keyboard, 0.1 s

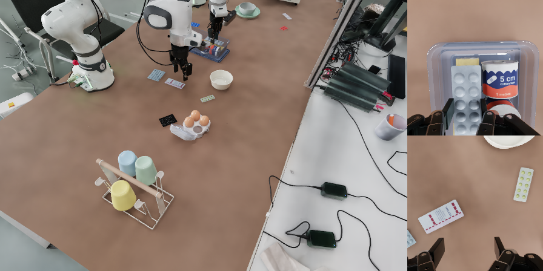R -78 734 886, -1 100 0, 63 1 -78, 72. L 96 774 1264, 0 100 0, -50 0 -87, 40. Camera 848, 3 81 59, 100 -4 0

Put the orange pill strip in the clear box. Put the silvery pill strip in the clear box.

R> a1 s3 L> s2 x40
